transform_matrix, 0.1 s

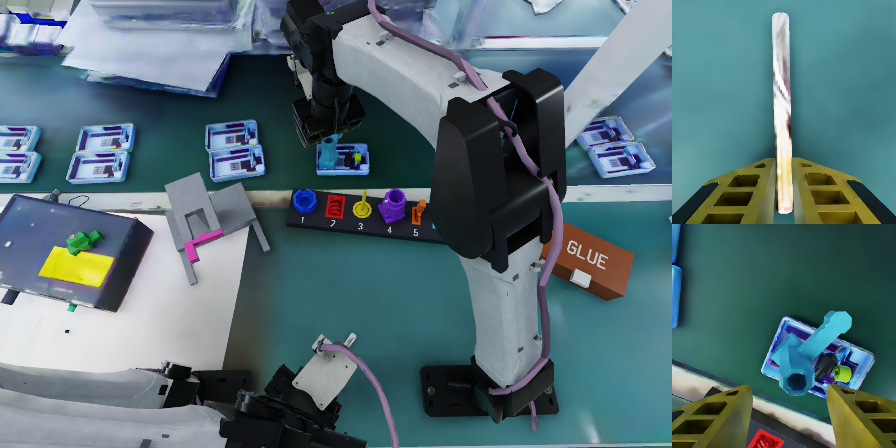R 429 12 94, 23 9 -97, 41 -91 1, 46. L 10 29 19, 31 -26 -92, -62 -78 1, 9. Camera 22 2 590, 41 -1 -91, -2 -100 0
right matrix: 0.883 0.408 0.232 0.429 0.398 -0.913 0.091 0.012 0.249 0.012 -0.968 0.094; gripper: 0.046
left matrix: 0.720 -0.621 0.311 0.010 -0.566 -0.784 -0.256 0.029 0.403 0.009 -0.915 0.019; gripper: 0.009

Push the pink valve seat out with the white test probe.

left matrix: 0.699 -0.628 0.343 0.016 -0.560 -0.778 -0.283 0.024 0.444 0.006 -0.896 0.014; gripper: 0.000
